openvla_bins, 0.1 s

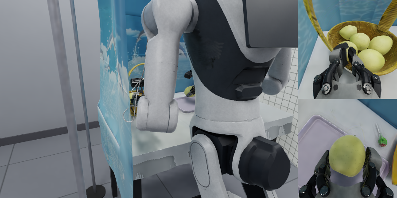R 274 -38 1374, -56 48 67, 54 -41 74, 80. L -69 -4 1136, -31 -19 93, 95 -10 30, 0. Camera 507, 0 -94 -35

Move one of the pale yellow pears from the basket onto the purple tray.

128 131 129 128 128 128 82 128 128 128 128 128 128 0
